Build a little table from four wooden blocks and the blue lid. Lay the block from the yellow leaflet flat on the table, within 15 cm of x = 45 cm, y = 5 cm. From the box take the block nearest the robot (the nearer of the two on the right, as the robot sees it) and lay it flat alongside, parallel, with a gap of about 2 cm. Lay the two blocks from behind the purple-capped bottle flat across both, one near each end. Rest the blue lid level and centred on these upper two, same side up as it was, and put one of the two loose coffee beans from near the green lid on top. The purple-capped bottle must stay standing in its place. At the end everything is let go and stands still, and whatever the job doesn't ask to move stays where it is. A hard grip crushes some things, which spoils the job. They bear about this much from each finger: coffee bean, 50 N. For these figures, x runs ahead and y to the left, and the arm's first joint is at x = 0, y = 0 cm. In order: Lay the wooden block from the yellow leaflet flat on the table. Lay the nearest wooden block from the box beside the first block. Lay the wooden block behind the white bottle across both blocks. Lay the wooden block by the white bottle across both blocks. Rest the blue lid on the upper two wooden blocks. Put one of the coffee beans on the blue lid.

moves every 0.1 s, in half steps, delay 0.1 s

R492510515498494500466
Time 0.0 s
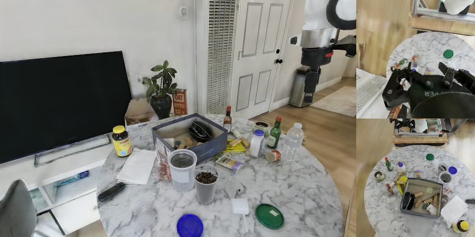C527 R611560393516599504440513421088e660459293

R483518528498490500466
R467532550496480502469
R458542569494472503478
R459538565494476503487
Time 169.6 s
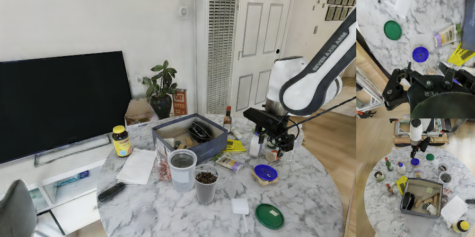C527 R584612389502600501465500594089e627461324

R500496498
hold
hold
R502502504
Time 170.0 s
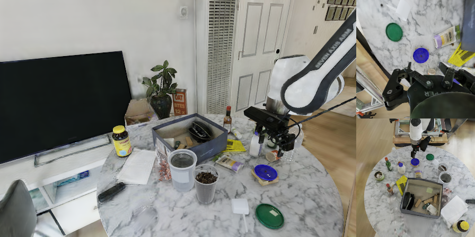C527 R584611388500600500465500594089e629460324

R502502504
R502502504
R502502504
R502502504
R502502504
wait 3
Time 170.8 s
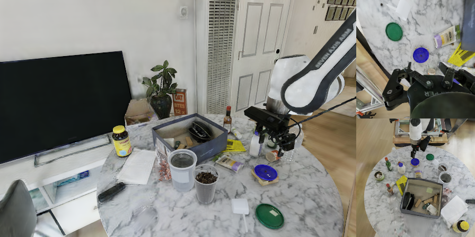C527 R584611388500600500465500594089e629460324

hold
hold
hold
hold
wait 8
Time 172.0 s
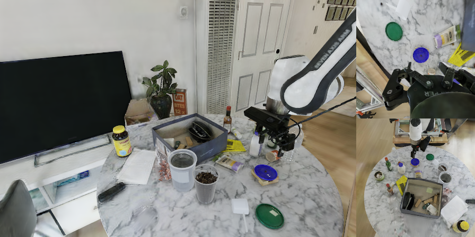C527 R584612388501600500465500594089e629460324

done
